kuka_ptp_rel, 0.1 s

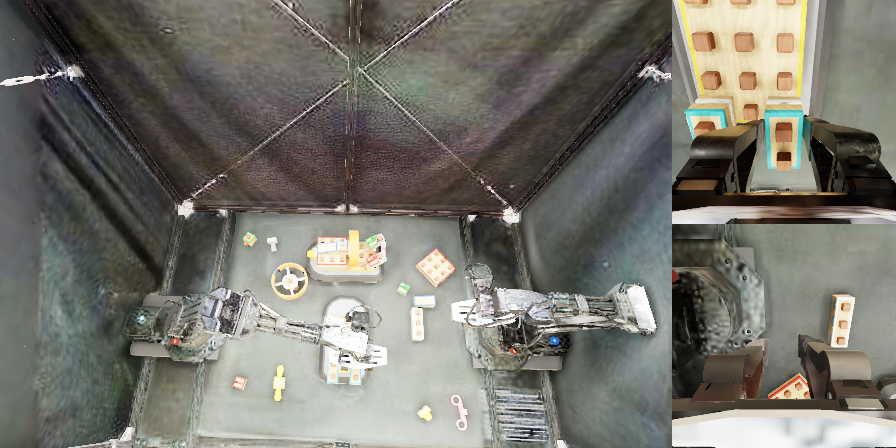R joints -2 -45 44 0 89 88, 1 -333 201, -1 0 -100, 0 100 0, 27. L joints -8 33 -20 -6 75 -98, -104 -30 90, -9 0 -100, 0 -100 0, 31. Camera -219 19 1228, 44 2 -90, 3 -100 0

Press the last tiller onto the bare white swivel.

R: GRIP(27.2)
L: PTP_REL {A1 -0.10, A2 -0.01, A3 0.07, A4 -0.01, A5 -0.06, A6 -0.49}
L: GRIP(0.0)
